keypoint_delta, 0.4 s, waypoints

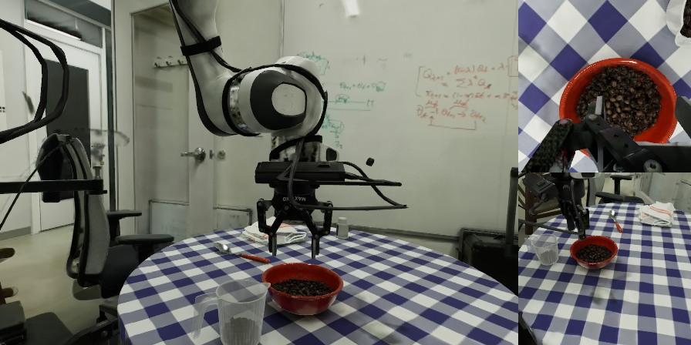R 67 198 548, 1 100 0, -99 1 16, 68. Camera 323, 0 9 100, 100 -2 0

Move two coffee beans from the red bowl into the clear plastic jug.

R513523518516501494478500503
